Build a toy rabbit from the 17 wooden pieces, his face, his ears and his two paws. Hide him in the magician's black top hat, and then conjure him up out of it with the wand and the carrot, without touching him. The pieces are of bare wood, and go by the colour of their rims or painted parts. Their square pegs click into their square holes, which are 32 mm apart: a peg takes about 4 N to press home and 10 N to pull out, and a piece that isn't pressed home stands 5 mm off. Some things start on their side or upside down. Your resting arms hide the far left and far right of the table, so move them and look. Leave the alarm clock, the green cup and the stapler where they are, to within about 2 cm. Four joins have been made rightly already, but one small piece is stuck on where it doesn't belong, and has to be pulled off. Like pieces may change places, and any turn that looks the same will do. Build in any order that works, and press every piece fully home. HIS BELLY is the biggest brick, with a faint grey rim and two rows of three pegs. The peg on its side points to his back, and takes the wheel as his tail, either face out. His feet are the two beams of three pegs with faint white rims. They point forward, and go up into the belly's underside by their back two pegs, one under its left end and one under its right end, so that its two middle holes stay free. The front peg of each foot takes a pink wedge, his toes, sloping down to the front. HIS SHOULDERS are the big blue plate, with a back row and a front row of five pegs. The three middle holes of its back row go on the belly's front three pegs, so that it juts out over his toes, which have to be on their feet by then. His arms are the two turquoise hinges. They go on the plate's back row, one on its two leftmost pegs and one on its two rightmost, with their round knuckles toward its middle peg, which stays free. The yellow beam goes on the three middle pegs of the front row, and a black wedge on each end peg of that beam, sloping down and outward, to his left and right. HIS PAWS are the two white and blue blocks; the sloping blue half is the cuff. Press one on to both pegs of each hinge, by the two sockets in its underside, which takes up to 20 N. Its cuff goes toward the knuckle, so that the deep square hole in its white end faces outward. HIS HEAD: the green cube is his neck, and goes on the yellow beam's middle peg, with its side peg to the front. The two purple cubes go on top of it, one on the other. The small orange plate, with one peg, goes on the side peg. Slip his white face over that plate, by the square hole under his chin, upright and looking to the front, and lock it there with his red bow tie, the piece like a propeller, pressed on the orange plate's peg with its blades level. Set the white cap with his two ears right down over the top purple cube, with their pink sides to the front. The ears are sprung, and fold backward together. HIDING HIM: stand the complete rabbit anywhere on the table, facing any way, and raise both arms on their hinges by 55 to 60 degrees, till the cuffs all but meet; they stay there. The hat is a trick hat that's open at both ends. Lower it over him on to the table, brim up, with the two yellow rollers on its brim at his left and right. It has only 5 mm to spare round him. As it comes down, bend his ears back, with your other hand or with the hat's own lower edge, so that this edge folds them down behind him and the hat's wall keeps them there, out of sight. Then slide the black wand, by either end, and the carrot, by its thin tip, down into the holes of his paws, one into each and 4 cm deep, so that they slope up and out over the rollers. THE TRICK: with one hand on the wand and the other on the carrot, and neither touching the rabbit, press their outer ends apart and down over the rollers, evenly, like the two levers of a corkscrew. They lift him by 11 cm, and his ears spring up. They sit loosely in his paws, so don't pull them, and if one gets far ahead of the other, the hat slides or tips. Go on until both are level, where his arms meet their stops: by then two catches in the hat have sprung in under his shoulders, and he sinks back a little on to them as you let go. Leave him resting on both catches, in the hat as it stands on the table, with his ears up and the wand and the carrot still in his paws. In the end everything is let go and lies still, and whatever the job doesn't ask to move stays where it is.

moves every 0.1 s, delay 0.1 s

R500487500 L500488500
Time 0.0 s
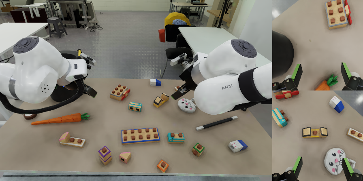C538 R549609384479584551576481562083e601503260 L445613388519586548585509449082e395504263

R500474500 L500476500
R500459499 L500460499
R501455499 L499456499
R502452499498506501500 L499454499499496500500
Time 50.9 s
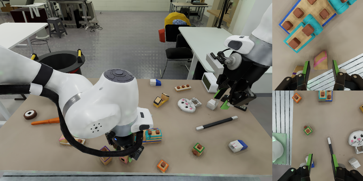C538 R571586342483598505493494600041e635518231 L490634320500600500585500447049e404504267

L500507501
L500506501
L499503501500500500460
L499501501500500500460
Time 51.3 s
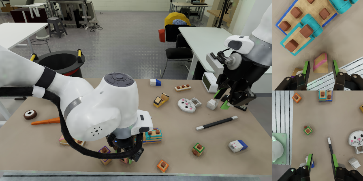C538 R571586342483598505493494600041e635518231 L490636320500600500585500447046e405504268

L500501501500500500460
L500501501500500500463
L500501501500500500468
L500501501500500500468
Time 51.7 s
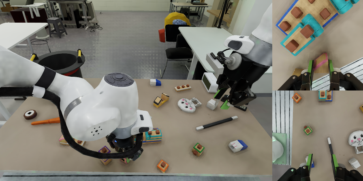C538 R571586342483598505493494600041e635518231 L490636320500600500585500447031e405504268

L500501500500500500468
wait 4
L500497500
L500493500
L503486503
L505480505
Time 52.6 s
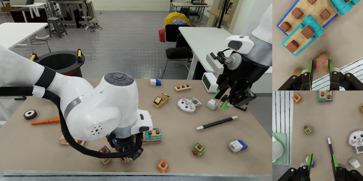C538 R571586342483598505493494600041e635518231 L490634321500600500585500447031e405504268

L506477506
L505478505
L503486503
L500494500
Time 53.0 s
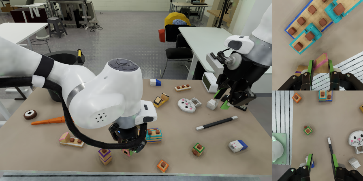C538 R571586342483598505493494600041e635518231 L493627323500600500585500447031e404504267

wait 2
L500498500
L500498500
L500498500
L500498499
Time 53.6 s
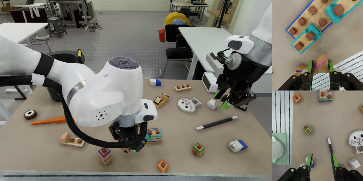C538 R571586342483598505493494600041e635518231 L493627323500600500585500447031e404504267

hold
hold
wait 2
R500493512498500501505 L498489509505498501490
R499485524495499501505 L496478518510497502490
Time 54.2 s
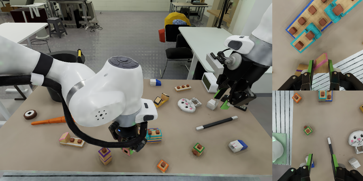C538 R571585343482598505494494600042e633515234 L493626324500600502586501448031e402504265

R497481533492499502500 L494470524513497502490
R494483532491499502500 L494472523512496502490
R494485529493499502500 L495476523511496502490
R490487528493499502500 L499477525512497502490
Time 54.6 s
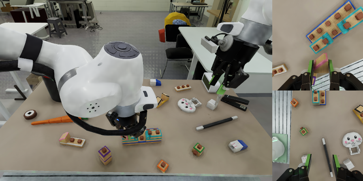C538 R569579357479598493493505600046e625508250 L491613334497598519588512454031e399504261

R485490529493499502500 L502478527512497502490
R483493530492499502500 L503479529512496502490
R490495519495500501500 L502487519508498501490
R488495518495500501500 L506490519508498501490
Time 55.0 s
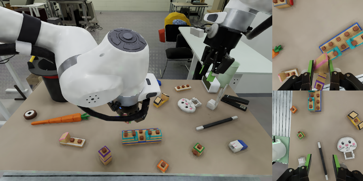C538 R563576368478596484492515599046e614504266 L492605344495594534589520460031e400504260

R484495521494499502500 L508489525510497501490
R478497530492499502500 L511484534513497501490
R486499521495499501500 L508491522508498501490
R487496517496499502500 L508493520508498501490
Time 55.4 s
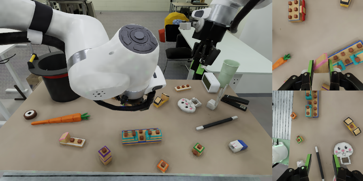C538 R555576378476594475491523597046e602504279 L495600354492588547591526466031e403504263

R484495518494500503500 L511491526510497500490
R477499528492499502500 L516487535513497500490
R484503521495499500500 L511494522508498500490
R485499516495500501500 L511495520508498500490
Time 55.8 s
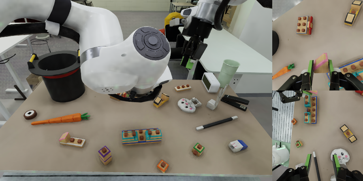C538 R548576386475591468490531595046e591508292 L499596364491581558592529474031e408505268

R482496515494500503500 L513492525511498500490
R474503524492499502500 L519491534513497500490
R482506518495499500500 L513498521508498500490
R483503511495499501500 L515500519508498500490
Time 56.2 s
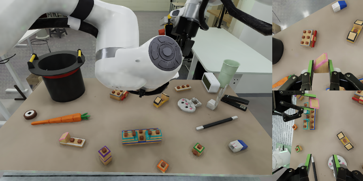C538 R539578393473587459489539591046e581516304 L505594375489572568593532481031e413506276

R478503507494500503500 L518499522511498500490
R471512511493500502500 L525501528512498500490
R480513511495500501500 L518504519508499500490
R489505501497500501500 L514502511507499499490
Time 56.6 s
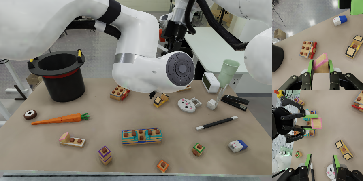C538 R529582396471583452487546588046e576523313 L512595383487562577593535488031e419509284

R494504496 L513503507507499499490
R492511495498500501500 L515508508506499500490
R492512497498500501500 L513508509504499500490
R496507499 L510503507504500499490
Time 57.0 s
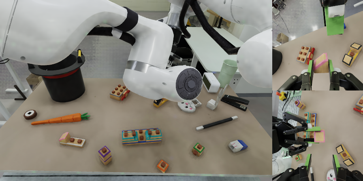C538 R527585395471582450487548587046e575525315 L516597385486556581593535492031e423512288

R497504499499501501500 L508501504504500499490
R496504498 L507504503503499500490
R496505498499500500500 L507504505503499500490
R497505499 L508503505
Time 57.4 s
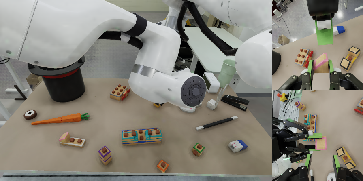C538 R525587394470581449487550586046e574526315 L520598387485552584594535495031e427514291

R497505499499500500500 L507503504503500500490
R499502500 L504501503
L503501502
hold
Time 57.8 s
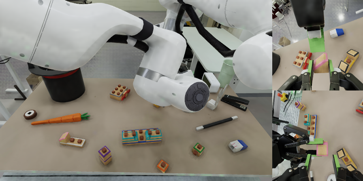C538 R524588393471580448486550585046e574526316 L521599388485550585594535496031e428515293

hold
hold
hold
hold
R496508496
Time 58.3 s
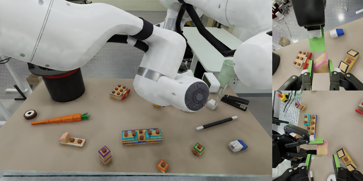C538 R524588393470580448486550585046e574526315 L521599388485550585594535496031e428515293

R494515493500500501500
R495513494
R498509495
R499506495
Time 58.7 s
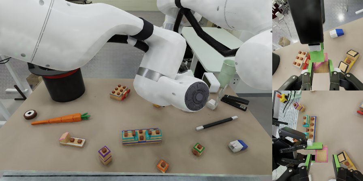C538 R522593391469580448486551585046e573525314 L521599389485550585594535496031e429515293

R498510493
R498509495
R499506497
R500505497
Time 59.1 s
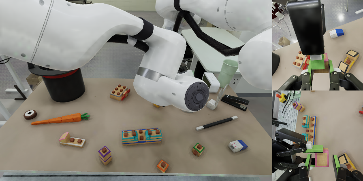C538 R521596389469580448486551585046e573524312 L521599389485550585594535496031e429515293

R499506496
R499505497
R500504498
R500504498
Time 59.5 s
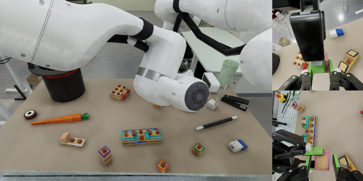C538 R520598388469580448486551585046e573523311 L521599389486550585594535496031e429515293

R501503498500500500460
R501501499500500500460
R501500500500500500460
R501500500501499500466
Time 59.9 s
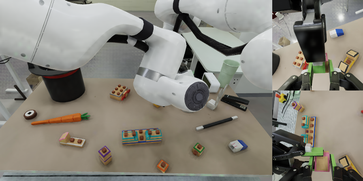C538 R520598387469579448486551585031e573523311 L521599389486550585594535496031e429515293

R501500500500499500469
R501500500500499500469
R501500500500499500469
hold
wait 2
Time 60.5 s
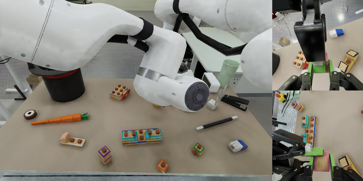C538 R520598387469580448486550585031e573523311 L521599389486550585594535496031e429515293

hold
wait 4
L499500500500500500514
L499500500500500500512
L499500500500500500512
